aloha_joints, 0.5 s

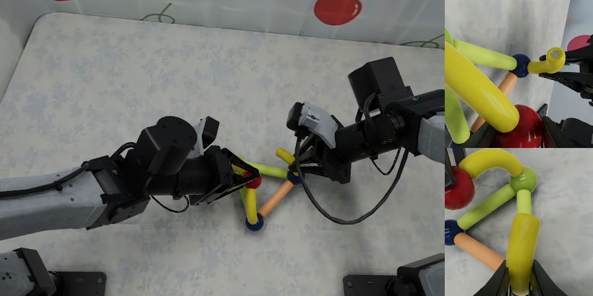R joints 18 81 45 -39 -40 -47, 217 -128 84, -1 67 -75, 94 -25 -24, 16. L joints -53 85 33 18 21 -77, 185 -35 95, 18 -84 -52, 12 -50 86, 34. Camera -20 -1 678, 41 1 -91, 1 -100 -1
[-0.924, 1.481, 0.573, 0.321, 0.368, -1.342, 0.35, 0.307, 1.410, 0.780, -0.689, -0.694, -0.821, 0.17]

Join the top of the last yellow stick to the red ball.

[-0.924, 1.481, 0.573, 0.321, 0.366, -1.342, 0.24, 0.309, 1.565, 0.939, -0.970, -0.763, -1.208, 0.01]
